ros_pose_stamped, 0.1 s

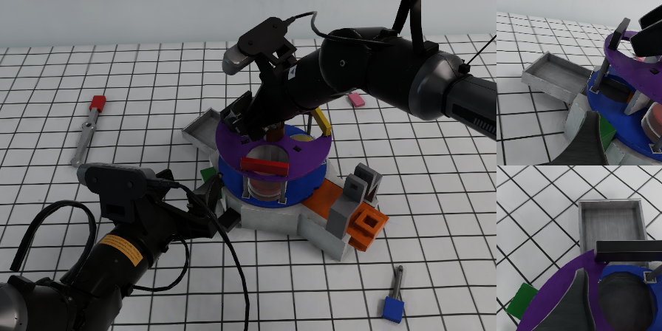R 476 52 147, 45 53 -71, 75 -66 -2, 73. L 358 127 138, 88 -41 -23, -35 -90 26, 65. Camera 17 48 581, 64 1 -77, -1 -100 -2
right_pose: {position: {x: 0.4761, y: 0.0517, z: 0.1471}, orientation: {x: -0.846, y: -0.377, z: -0.341, w: 0.164}}
right_gripper: {position: 0.0732}
left_pose: {position: {x: 0.3579, y: 0.1271, z: 0.1377}, orientation: {x: 0.782, y: -0.064, z: 0.581, w: 0.214}}
left_gripper: {position: 0.0645}

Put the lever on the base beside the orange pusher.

right_pose: {position: {x: 0.4652, y: 0.0267, z: 0.1715}, orientation: {x: -0.848, y: -0.374, z: -0.339, w: 0.164}}
right_gripper: {position: 0.0730}
left_pose: {position: {x: 0.3824, y: 0.1548, z: 0.1289}, orientation: {x: 0.791, y: -0.055, z: 0.582, w: 0.178}}
left_gripper: {position: 0.0531}
